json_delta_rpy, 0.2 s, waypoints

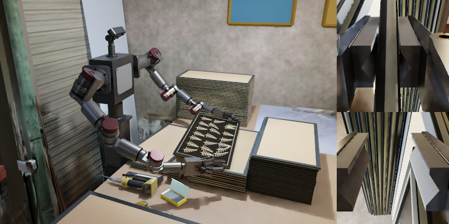R 737 -336 159, 84 54 -9, -9 -4 -100, 29. L 733 281 153, 87 -48 -13, 12 -4 99, 11. Camera 935 -1678 932, -32 88 -34, 94 34 0

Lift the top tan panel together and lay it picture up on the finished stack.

{"right": {"position": {"x": -6.4, "y": -5.3, "z": 1.7}, "rotation": {"roll": -2.0, "pitch": -1.0, "yaw": 0.0}, "grip": 0.38}, "left": {"position": {"x": 0.6, "y": 7.6, "z": -4.1}, "rotation": {"roll": 0.1, "pitch": -0.5, "yaw": 0.0}, "grip": 0.00}}
